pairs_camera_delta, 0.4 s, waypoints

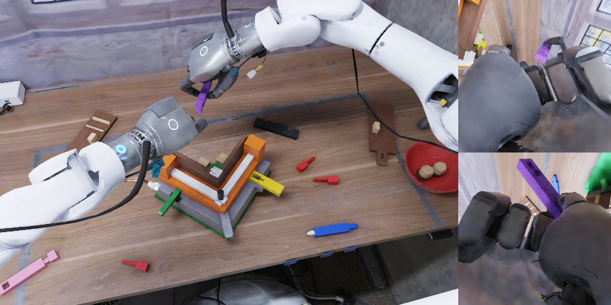R -59 -131 835, -10 39 92, 96 29 -2, 11, tips -28 -147 244, -28 -168 247, -8 -135 151, 11 -139 143, 32 -146 135. L -93 -33 743, -5 1 100, 66 -75 4, 26, tips -21 149 240, -20 182 239, 0 141 147, 18 144 139, 35 150 128. Camera 883, 0 -56 -83

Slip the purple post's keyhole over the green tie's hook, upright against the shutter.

R: position x=-5 y=+5 z=-28 rotation rx=+2.5 ry=-6.0 rz=-3.8 grip=-11 thumb thumb_x=+0 thumb_y=+0 thumb_z=+0 index index_x=+0 index_y=-1 index_z=+0 middle middle_x=+0 middle_y=+0 middle_z=+0 | L: position x=+7 y=+3 z=-22 rotation rx=+12.7 ry=-3.6 rz=+11.1 grip=+3 thumb thumb_x=+0 thumb_y=+0 thumb_z=+0 index index_x=+0 index_y=+0 index_z=+0 ring ring_x=+0 ring_y=+0 ring_z=+0
